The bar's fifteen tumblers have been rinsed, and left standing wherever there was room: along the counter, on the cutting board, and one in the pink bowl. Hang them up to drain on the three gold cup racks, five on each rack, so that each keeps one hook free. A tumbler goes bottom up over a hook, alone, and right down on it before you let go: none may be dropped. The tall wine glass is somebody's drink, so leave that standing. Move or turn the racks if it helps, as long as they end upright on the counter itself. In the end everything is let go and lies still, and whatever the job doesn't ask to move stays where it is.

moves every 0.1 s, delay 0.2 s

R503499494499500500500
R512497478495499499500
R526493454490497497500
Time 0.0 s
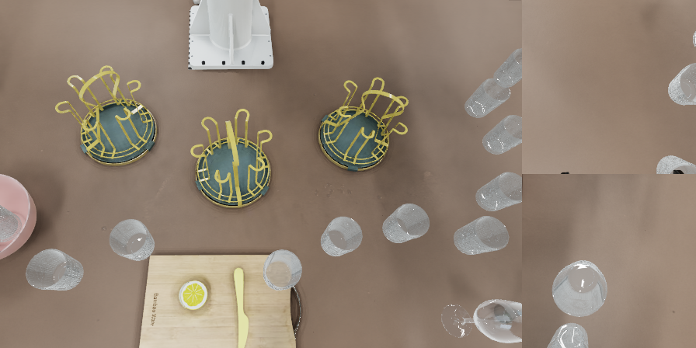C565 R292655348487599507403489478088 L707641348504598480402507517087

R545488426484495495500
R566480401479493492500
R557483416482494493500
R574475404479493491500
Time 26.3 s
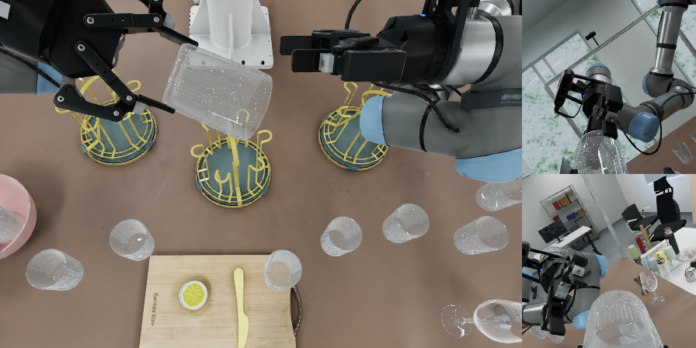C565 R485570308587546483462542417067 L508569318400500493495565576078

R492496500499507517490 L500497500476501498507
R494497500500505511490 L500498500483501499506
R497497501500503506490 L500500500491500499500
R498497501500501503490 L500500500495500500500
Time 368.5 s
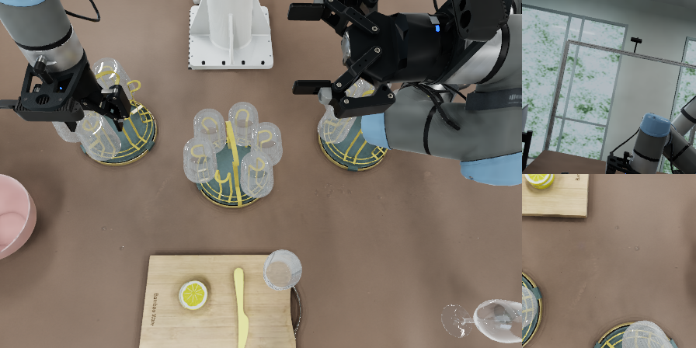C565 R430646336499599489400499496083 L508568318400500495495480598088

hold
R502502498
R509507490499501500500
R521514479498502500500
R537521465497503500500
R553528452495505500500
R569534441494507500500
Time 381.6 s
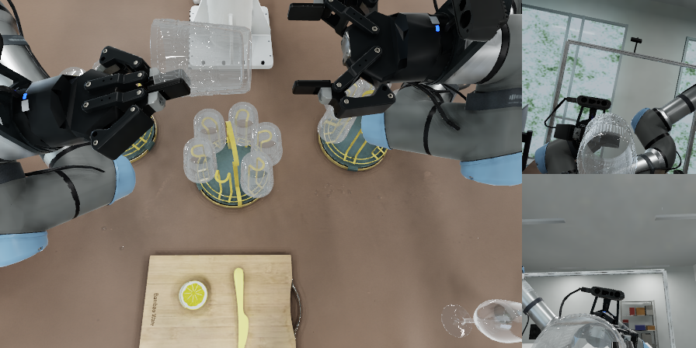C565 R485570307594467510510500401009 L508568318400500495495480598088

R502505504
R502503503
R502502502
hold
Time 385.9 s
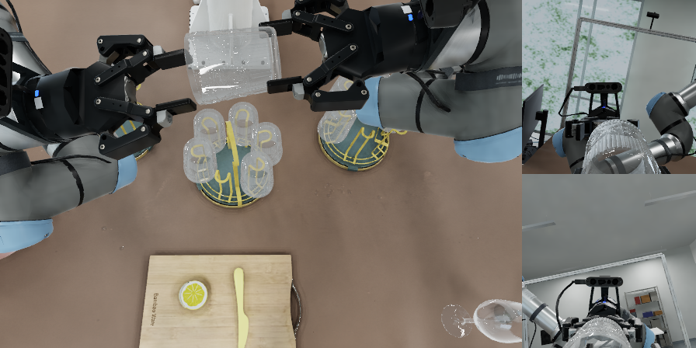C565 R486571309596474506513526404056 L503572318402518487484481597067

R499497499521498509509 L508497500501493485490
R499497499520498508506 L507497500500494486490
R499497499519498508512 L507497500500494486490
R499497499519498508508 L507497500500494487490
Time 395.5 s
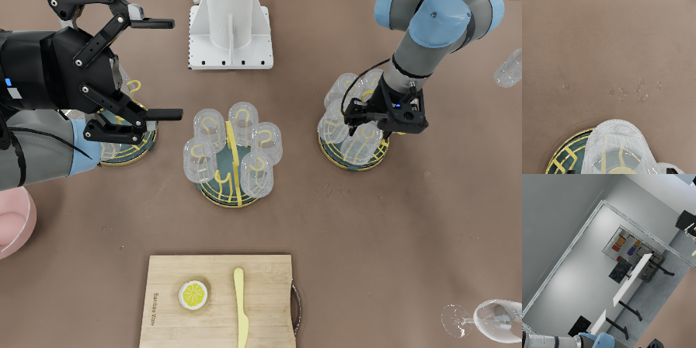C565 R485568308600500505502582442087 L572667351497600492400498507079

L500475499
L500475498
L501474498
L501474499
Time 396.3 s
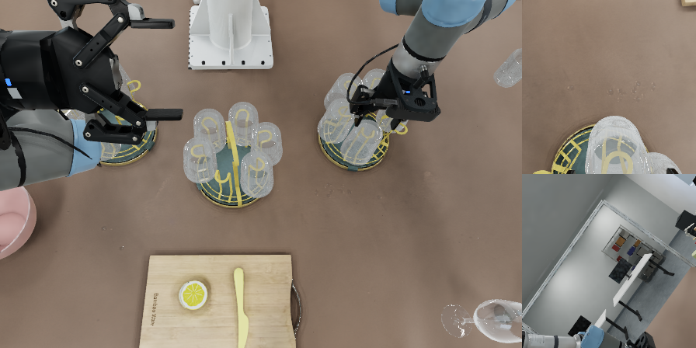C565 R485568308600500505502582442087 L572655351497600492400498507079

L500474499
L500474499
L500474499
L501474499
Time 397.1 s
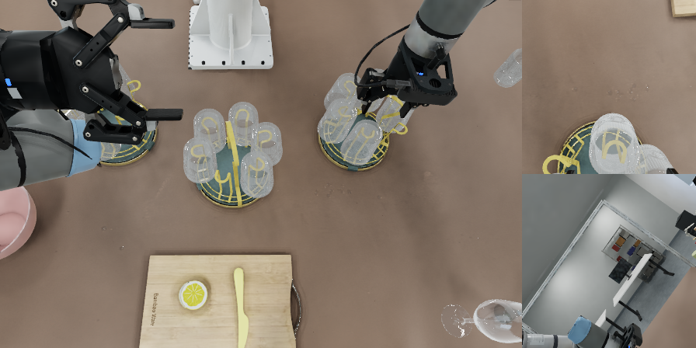C565 R485568308600500505502582442087 L572644351497600492400498507079

L500498499
hold
hold
hold
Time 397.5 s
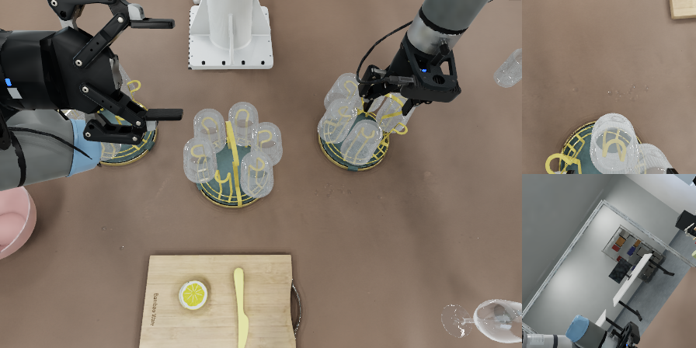C565 R485568308600500505502582442087 L572643351497600492400498507079

hold
L506504499500499500500
L524512498501495500500
L551524498502488499500
L586536500503480498500
L621547506504473498500
L604539507503477498500
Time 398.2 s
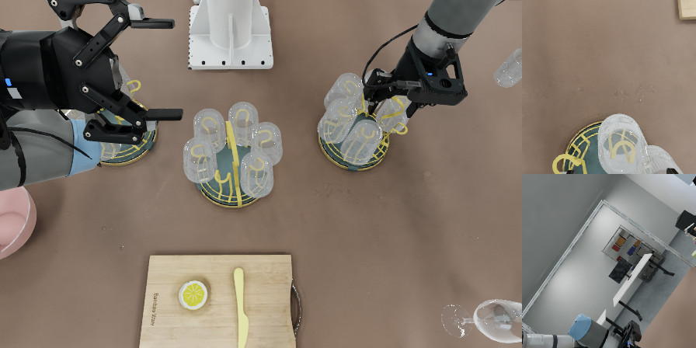C565 R485568308600500505502582442087 L579647350498600492400498501079

L628543518503472498500
L596531517502479498500
L624536532503472498500
L596526527503478498500
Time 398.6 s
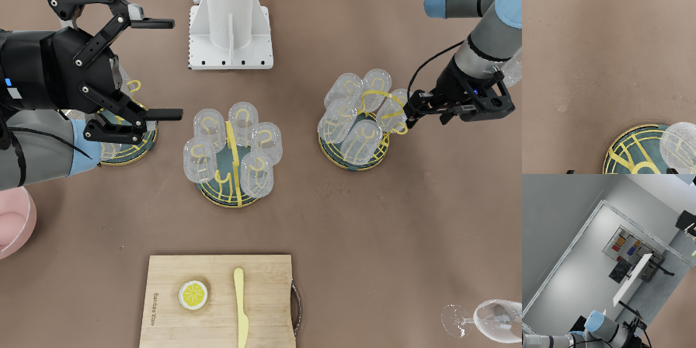C565 R485568308600500505502582442087 L607657352501600495402500479079

L626530546503471498500
L598522539503478499500
L625525562503471499500
L596518551502478499500
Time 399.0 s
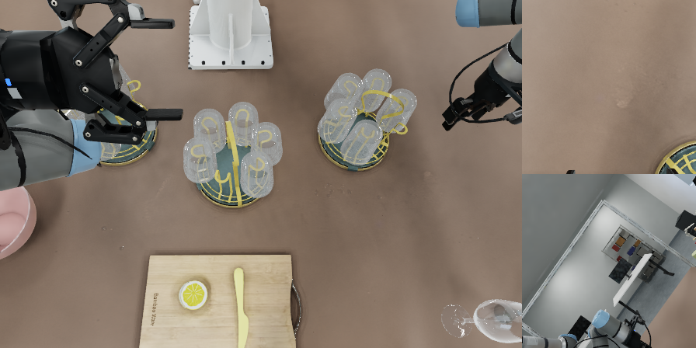C565 R485568308600500505502582442087 L637664362503600498410502457079

L619518575503471499500
L590513561502477499500
L608512585502472499500
L581508568502478500500
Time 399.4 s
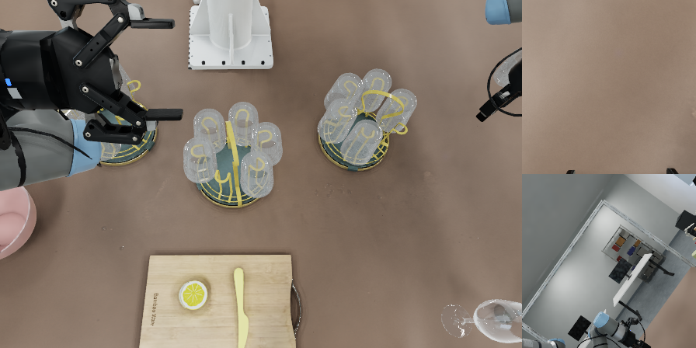C565 R485568308600500505502582442087 L662669377504600501421504439079

L592506590502474500500
L593503606502471500500
L574502588502477500500
L569499595502476500500
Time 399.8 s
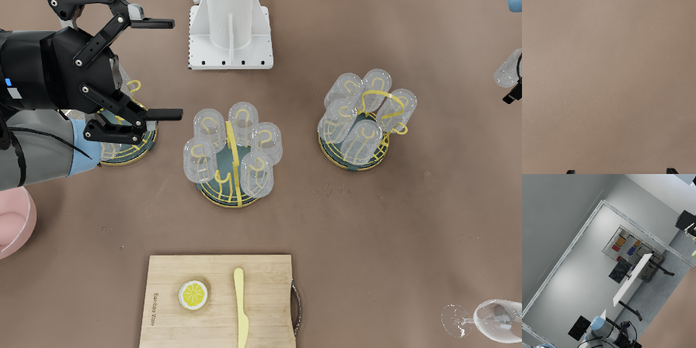C565 R485568308600500505502582442087 L682670394504600503433505426079

L557498587502479500500
L544497573501482500500
L530498553501488500500
L518499533501492500500
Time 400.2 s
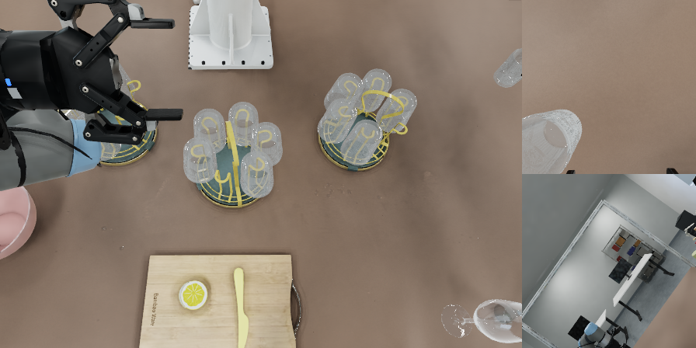C565 R485568308600500505502582442087 L699670417503600505450506413079

L510499518501496500500
L505500510
L503500505
L502500503
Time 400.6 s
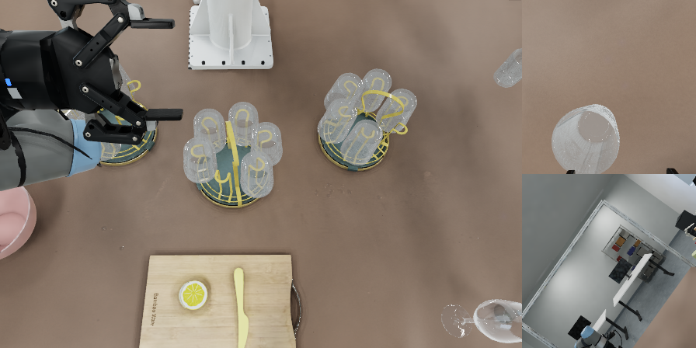C565 R485568308600500505502582442087 L702670423503600506454506411079

L501500502
hold
hold
hold
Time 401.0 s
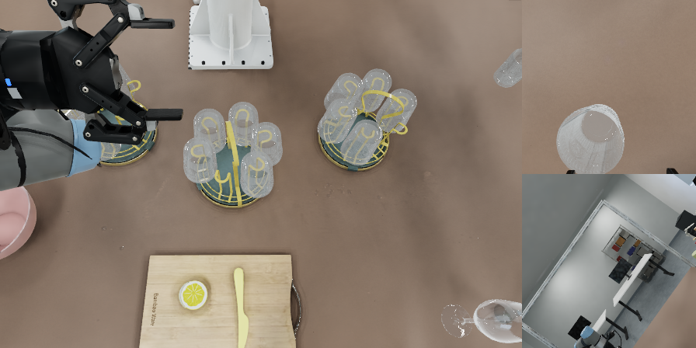C565 R485568308600500505502582442087 L702670424503600506455507411079

hold
hold
L502506498499500500460
L504511497499500500460
L506516495499500500460
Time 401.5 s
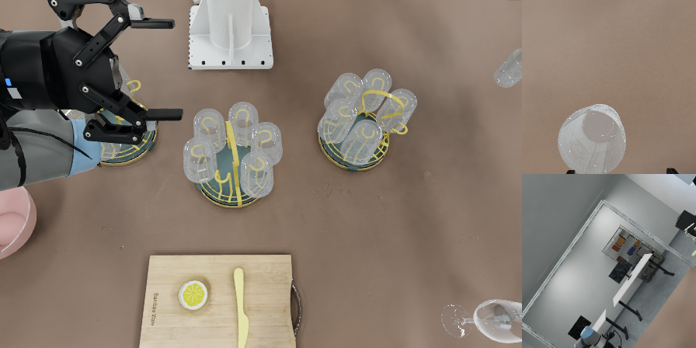C565 R485568308600500505502582442087 L702670424503600506455507411079

L507519494
L508521494500500500473
L508520494500500500488
L506522495
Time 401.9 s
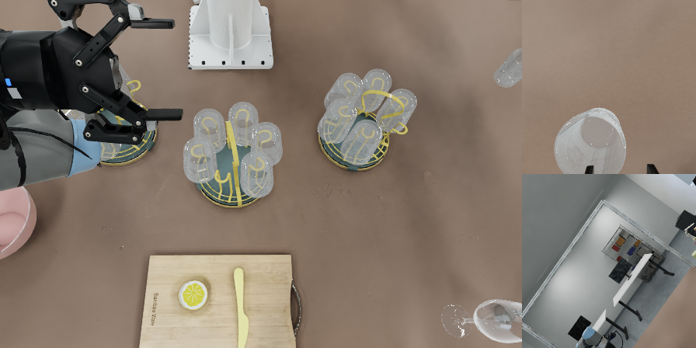C565 R485568308600500505502582442087 L704674423503600506455506411039

L504522496
L502522497
L501521498
L500520499
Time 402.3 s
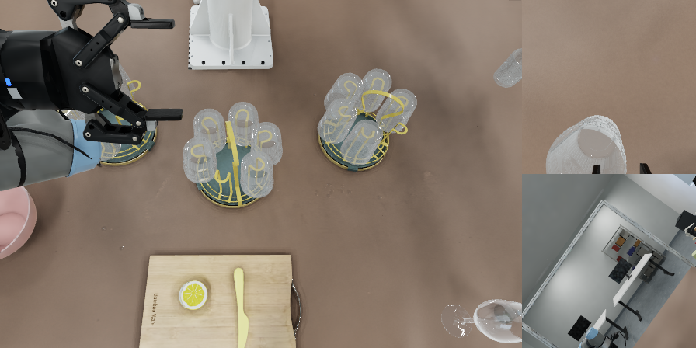C565 R485568308600500505502582442087 L705679422503600506455507411037

L500516499
L499514499
L499513499
L499510499
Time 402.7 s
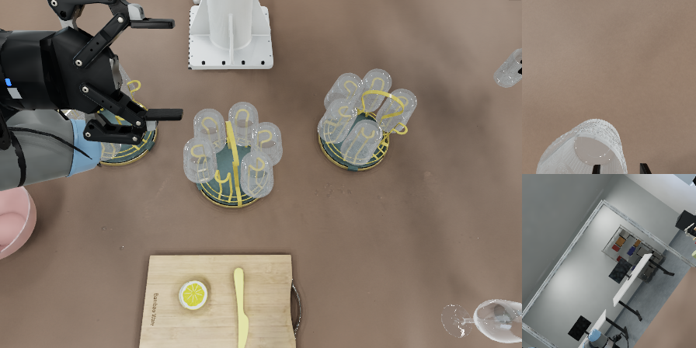C565 R485568308600500505502582442087 L705683422503600506455507411037

L500508499500501500463
L500507499500501500463
L500505499500501500463
L499502499
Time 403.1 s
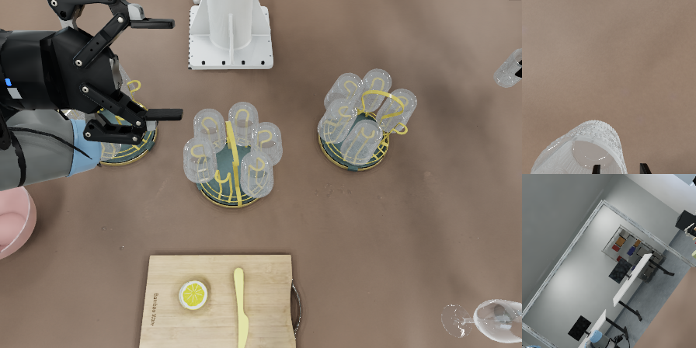C565 R485568308600500505502582442087 L705686422503600506455507411037

L499500499500500500478
L499499499500500500493
L499493499500500500493
L499487499500500500493
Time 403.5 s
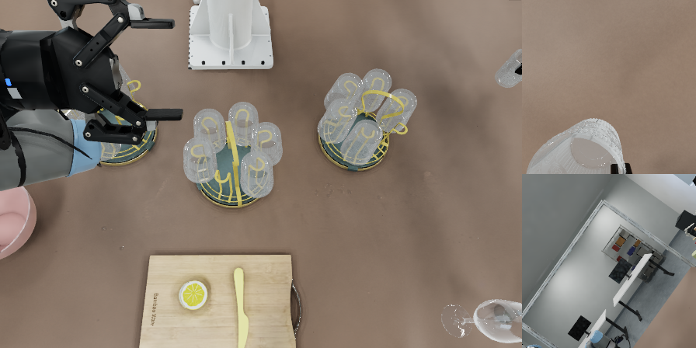C565 R485568308600500505502582442087 L705686422503600506455507411007

L500482499
L500480500
L500484500
L500489500
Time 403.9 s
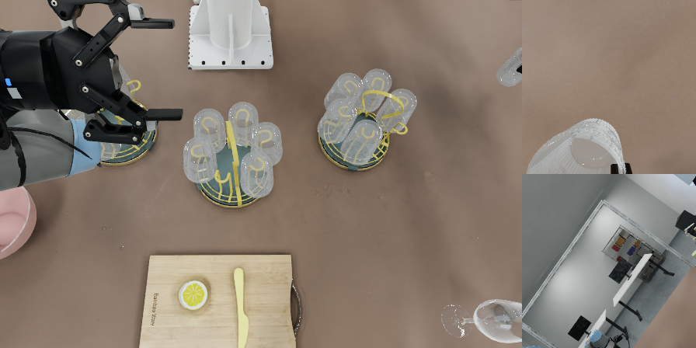C565 R485568308600500505502582442087 L705683422503600506455507411007

L500494500
L500497500
hold
hold
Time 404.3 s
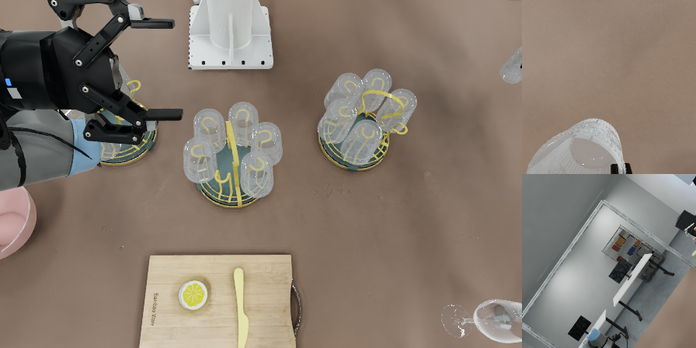C565 R485568308600500505502582442087 L705681422503600506455507411007

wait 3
L491499486498503502493
L466496449492511506493
L430486397483524512493
L433486403484523511493
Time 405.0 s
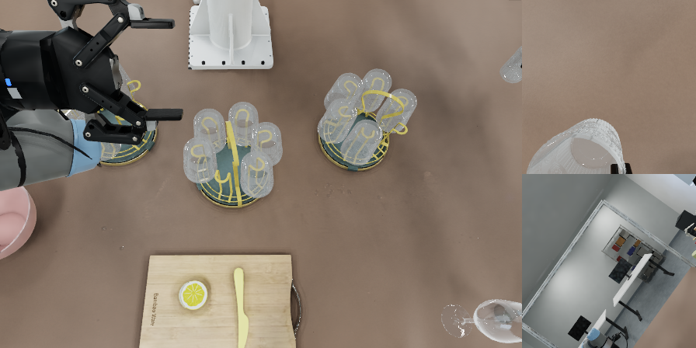C565 R485568308600500505502582442087 L704680421503600505454506412007

L400469364476534515493
L420473395481527512493
L439477421486520509493
L411457395479529511493
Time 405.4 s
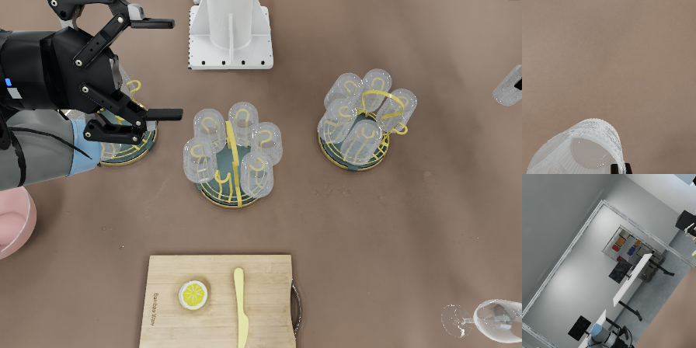C565 R485568308600500505502582442087 L686676393491599490435487425007

L429463418483523508493
L390434383473536511493
L412444408478529509493
L432456432483522506493
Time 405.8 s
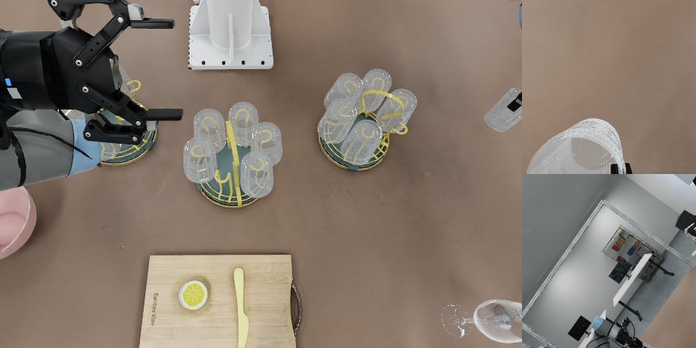C565 R485568308600500505502582442087 L668668371480596478423471443007

L411434419477529507493
L431447439482523505493
L406422424475531507493
L427438443481524505493
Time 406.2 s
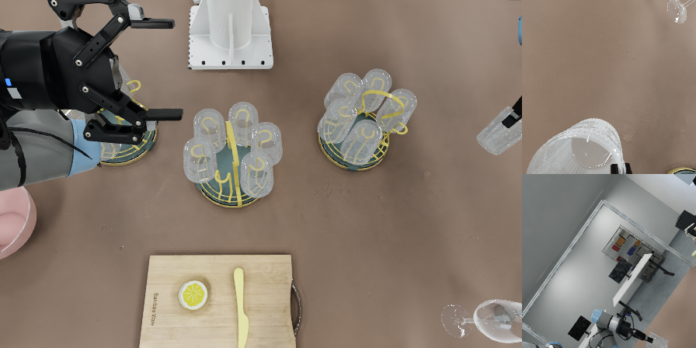C565 R485568308600500505502582442087 L645652349467588467414457471007

L420428443478527505493
L432437455481523504493
L449452468486517503493
L466468480490511502493
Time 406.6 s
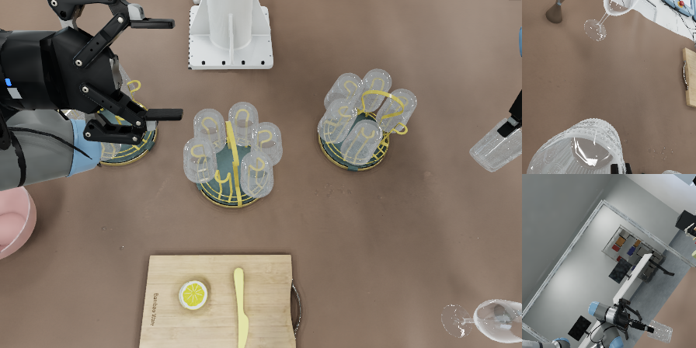C565 R485568308600500505502582442087 L627636335455580461413451498007

L481481489495506501493
L490490494497503500493
L495494497
L498497498
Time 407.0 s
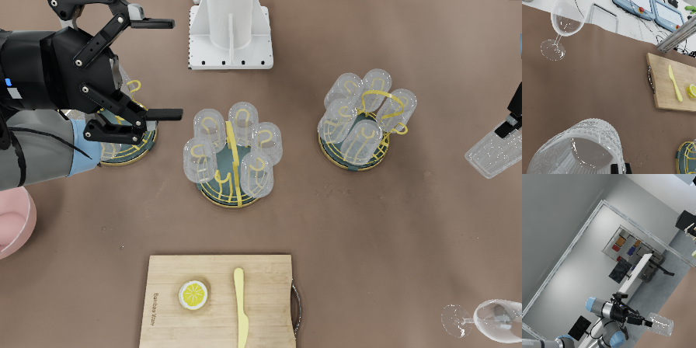C565 R485568308600500505502582442087 L621631332452578459414450506007

L499498499
hold
hold
hold
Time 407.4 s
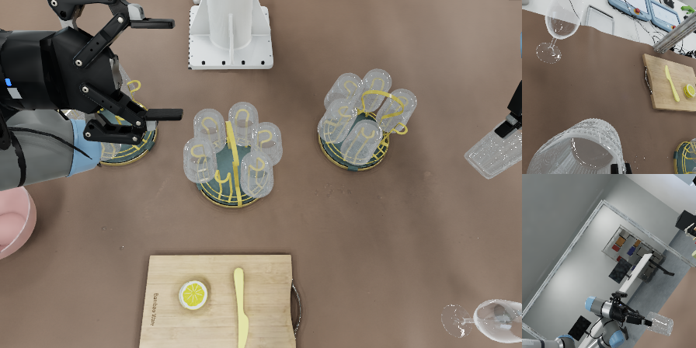C565 R485568308600500505502582442087 L620630331452577459414450508007

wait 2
L495500497499502500493
L480495487494507501493
L457488473488514502493
L427478460480523504493
L395466450472531506493
L410471459476526505493
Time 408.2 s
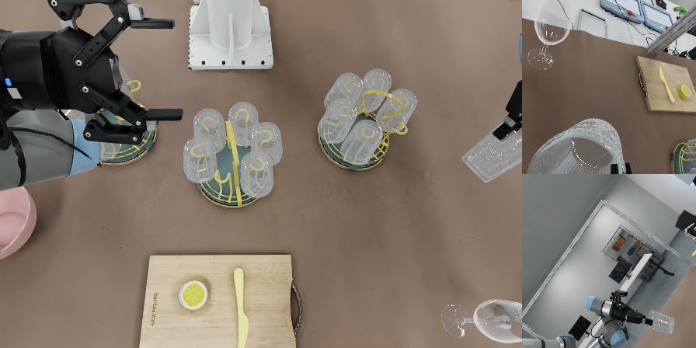C565 R485568308600500505502582442087 L615628327448574458415450517007

L388461458470530508493
L368450462465534511493
L391458472472528509493
L371445477467532513493
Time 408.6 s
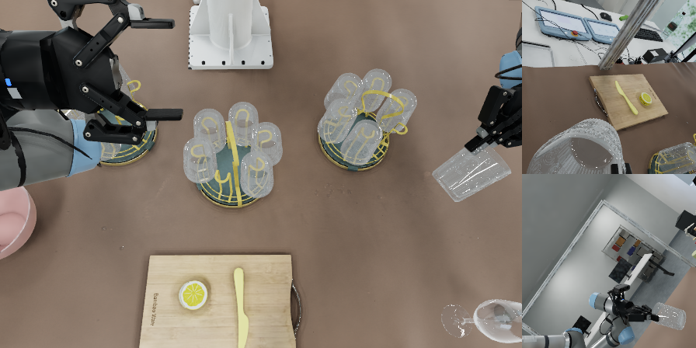C565 R485568308600500505502582442087 L590619315434561456425454548007

L404458487475523510493
L384445493470527513493
L370434502466530517493
L393445505472525515493
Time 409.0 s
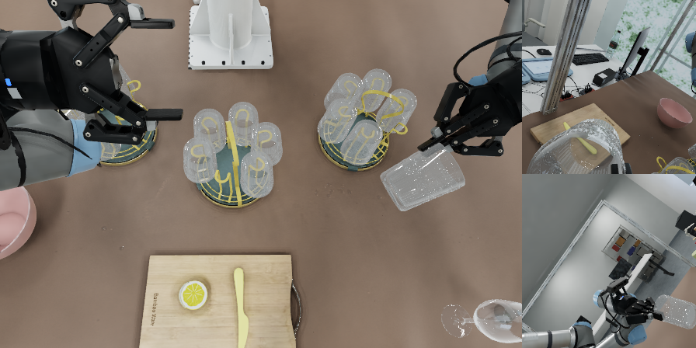C565 R485568308600500505502582442087 L562607310419544461444464575007

L385435513470526518493
L387432522470525520493
L412446519477520516493
L416445524477519516493
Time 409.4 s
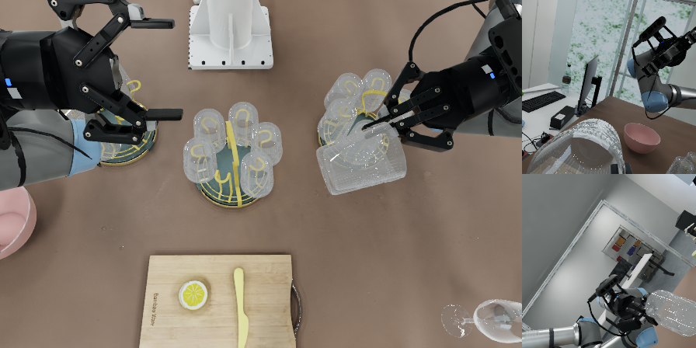C565 R485568308600500505502582442087 L531590311406520473470482594007

L429451524480516515493
L443459522484513513493
L460472516489509509493
L476483511494506506493
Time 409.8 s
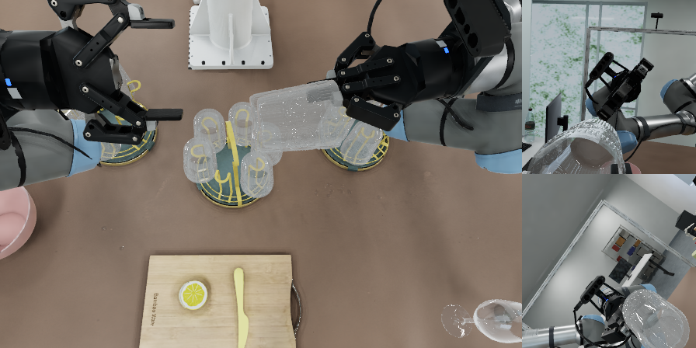C565 R485568308600500505502582442087 L514579316402506484483495598007

L487492506497503503493
L493497504
L496499502
L497500501
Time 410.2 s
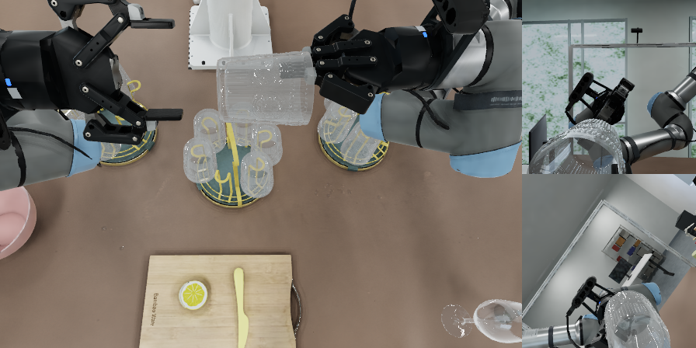C565 R485568308600500505502582442087 L509575318401500488488499599007

L498500501
hold
hold
hold
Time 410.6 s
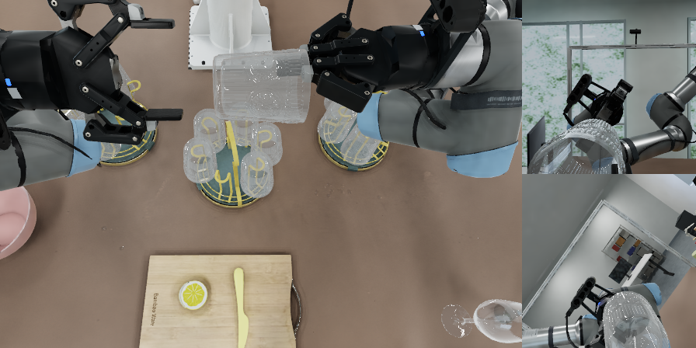C565 R485568308600500505502582442087 L508574318401500488488500599007

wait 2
R505504501
R509508501
R514512501
R517515501
R519515502
R520516502
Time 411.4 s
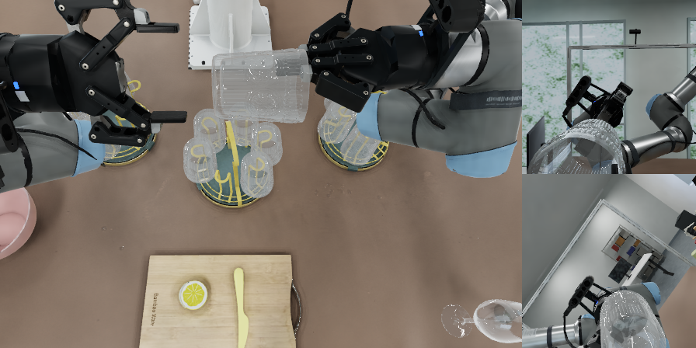C565 R488571309600501505502582442087 L508575318401500488488500599007

R516512501
R517508501
R518504501
R518502501
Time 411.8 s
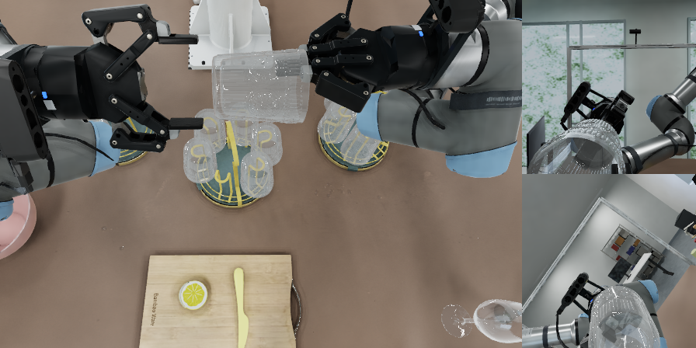C565 R491574309600501505502582442087 L508575318401500488488500599007

R517501501
R515500501500500499460
R513500501500500499460
R510499501500500499460
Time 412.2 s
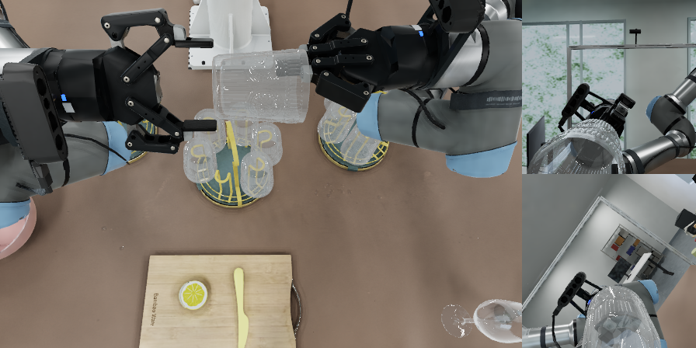C565 R495575309600501505502582442087 L508575318401500488488500599007

R508499500
R506499500500500500460
R505500500500500500460
R504499501500499500460 L499499501500500500537
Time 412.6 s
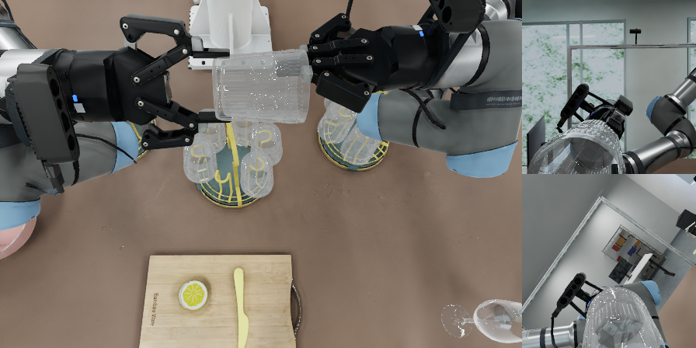C565 R497574309600500505503582442067 L508575318401500488488500599007

R503499501501499500460 L499499501500500500537
R503498501 L499498501500500500537
R503497501 L498498501500501500537
R495497500 L499498500500500500524
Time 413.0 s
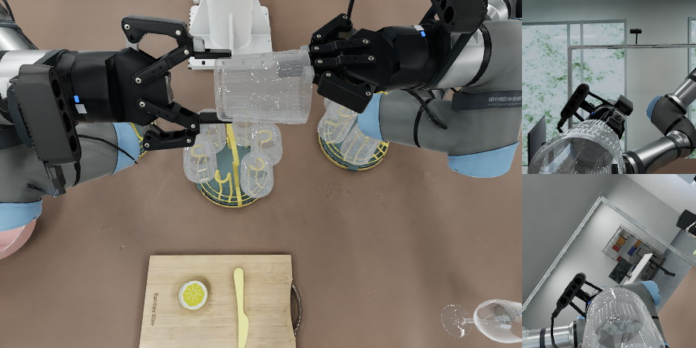C565 R498575309600500505503582443067 L509574318401500488488500599020

R489497500 L499498500500500500509
R484497499
R480497498
R479497498
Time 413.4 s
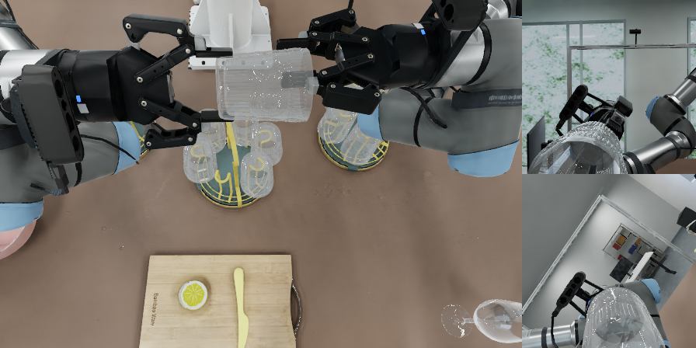C565 R497574310600500506503582443067 L508574318401500488488500599044

R480497499
R481495498499504508490 L499496500500501500511
R483493498499507515490 L499494500500502500511
R484492498498511522490 L500492500500503500522
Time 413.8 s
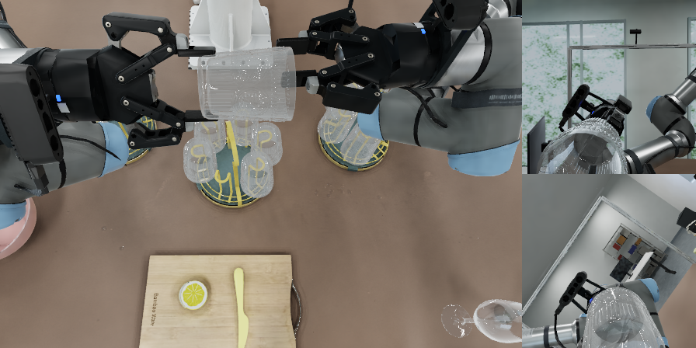C565 R492574309600500506503582443067 L508574318401500488488500599044

R484490498498512527490 L500491500500504500522
R484490498498513529490 L500490500500504500523
R483489498499514530490 L500490501500504500522
R483489499499514531490 L500490501500504500524
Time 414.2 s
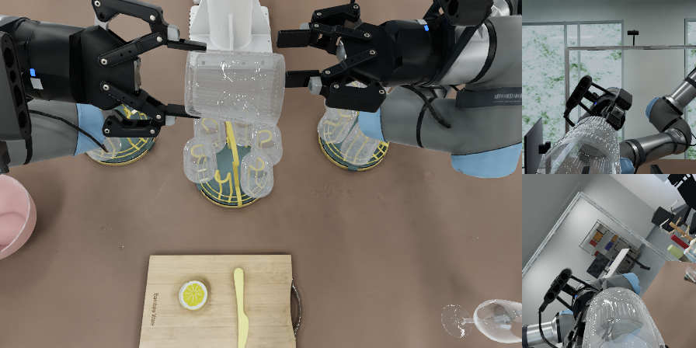C565 R489572309598519497482580443067 L508572318400500490490500600065

R482489499499514531490 L500490501500504500522
R485492500499510523490 L500493500500503500513
R489494501499507516490 L500495500500502500511
R492497501499504509490 L500498500
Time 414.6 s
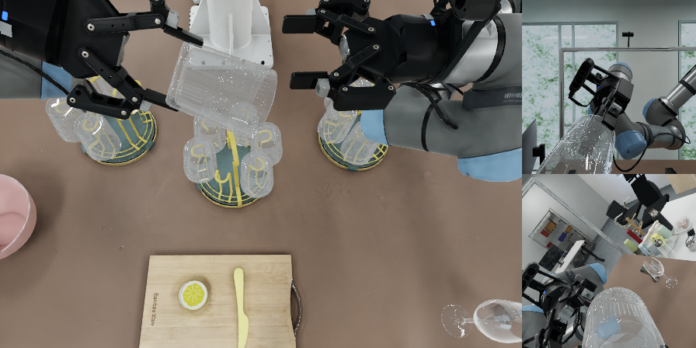C565 R486569308589543485456571445067 L508569318400500494494500600087

R495498500500502504490
R497498500
R498499499
hold
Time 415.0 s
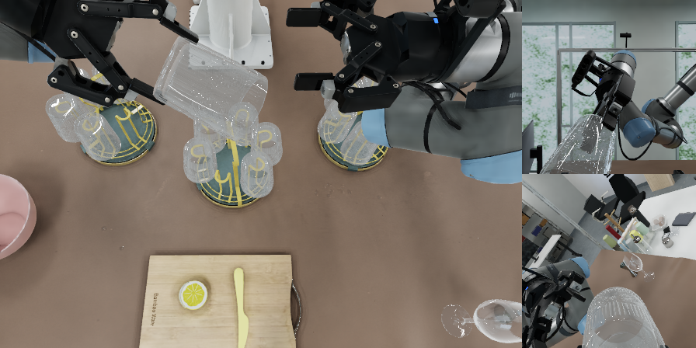C565 R484569308585550482449568447067 L508568318400500495495500600088

hold
hold
hold
hold
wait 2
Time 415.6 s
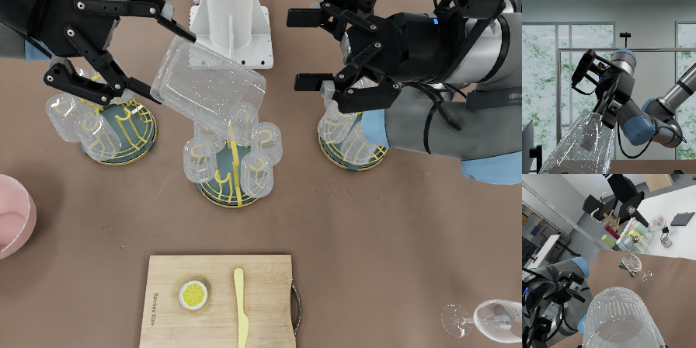C565 R484569308585549482449568447067 L508568318400500495495500600088

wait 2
R500501501501501501490
R500505502504503501490
R500512503510508501490
R499521506517513502490
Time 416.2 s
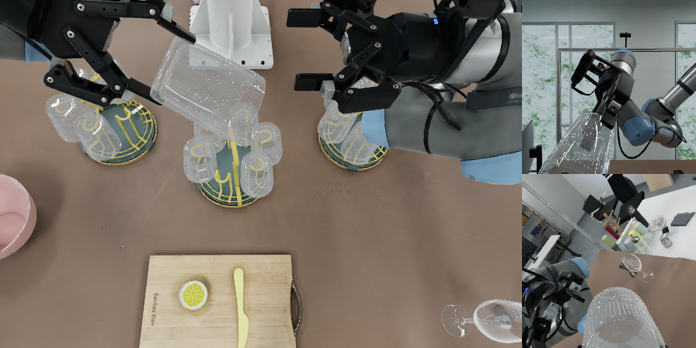C565 R484569308585550482449568447067 L508568318400500495495500600088

R498531509524518502490
R496541512531524503490
R493550516537529504490
R489558520541535505490
